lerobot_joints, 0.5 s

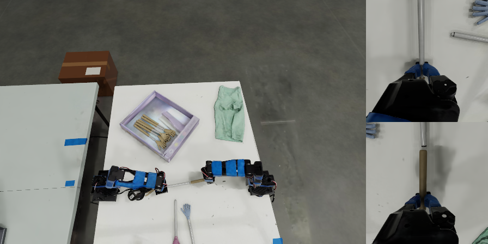R joints 7 16 -2 84 -73, 21 -109 57, -1 -12 -99, 99 17 -3, 12. L joints 6 22 -7 79 -69, -32 97 48, 1 6 -100, -98 -19 -2, 8. Camera -162 14 911, 47 -1 -88, 0 -100 1
{"right_j1.pos": 7.0, "right_j2.pos": 15.6, "right_j3.pos": -2.2, "right_j4.pos": 84.4, "right_j5.pos": -73.1, "right_grip.pos": 10, "left_j1.pos": 5.6, "left_j2.pos": 22.2, "left_j3.pos": -6.6, "left_j4.pos": 78.9, "left_j5.pos": -69.4, "left_grip.pos": 7}

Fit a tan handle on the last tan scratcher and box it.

{"right_j1.pos": 7.1, "right_j2.pos": 17.1, "right_j3.pos": -1.3, "right_j4.pos": 79.0, "right_j5.pos": -70.8, "right_grip.pos": 0, "left_j1.pos": 5.6, "left_j2.pos": 22.4, "left_j3.pos": -7.1, "left_j4.pos": 79.4, "left_j5.pos": -69.4, "left_grip.pos": 0}
